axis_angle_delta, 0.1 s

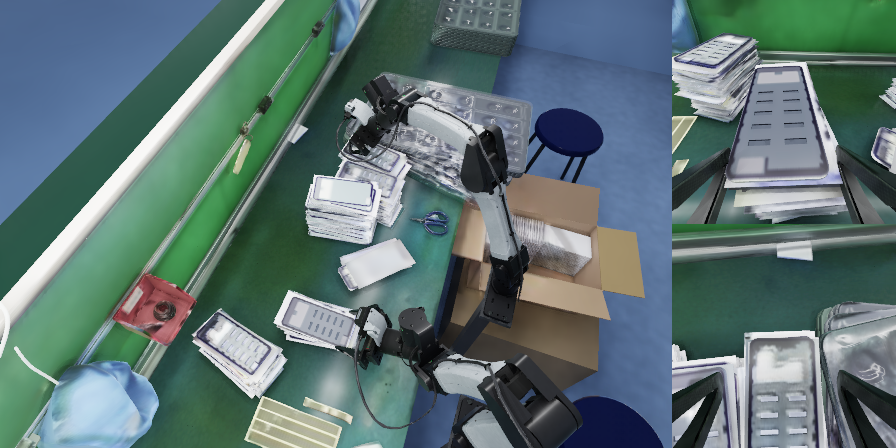R 510 -441 168, 53 -15 -84, -15 -99 9, 97. L 332 99 107, 94 1 -33, 3 -100 5, 87. Camera 221 440 1075, 22 -52 -83, -92 -39 0

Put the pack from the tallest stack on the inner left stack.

right position: 2.3 -0.8 -1.9; rotation: 0.20 0.54 -0.82 0.4; gripper: 9.8
left rotation: 0.53 0.71 -0.47 0.2; gripper: 9.8
